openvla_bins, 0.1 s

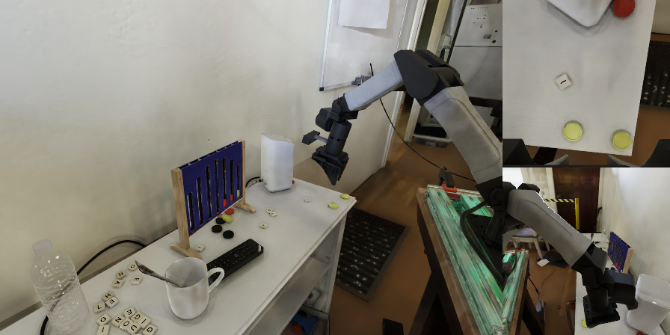R 292 41 914, -17 86 47, 56 -31 77, 44. Camera 504, 0 -91 -41

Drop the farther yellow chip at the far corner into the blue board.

132 130 131 124 130 124 152
